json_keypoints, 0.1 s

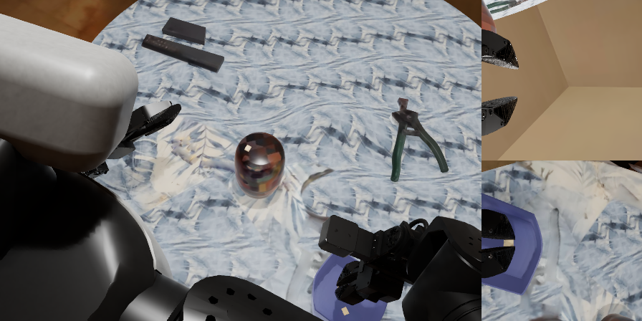R 264 -318 83, -6 28 -96, 98 18 -1, 8. L 392 96 223, 63 -64 43, -54 4 84, 40. Camera -34 -266 967, 44 23 -87, 45 -89 0
{"right": {"points": [271.9, -351.8, 197.8, 250.4, -320.2, 83.1, 278.0, -315.3, 82.8]}, "left": {"points": [315.4, 172.9, 171.2, 375.5, 97.1, 248.3, 407.6, 95.0, 198.2]}}

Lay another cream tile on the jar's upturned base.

{"right": {"points": [274.7, -351.1, 233.3, 258.3, -318.7, 118.4, 279.5, -315.0, 118.5]}, "left": {"points": [315.2, 172.7, 171.4, 375.2, 96.9, 248.7, 407.6, 94.8, 198.0]}}
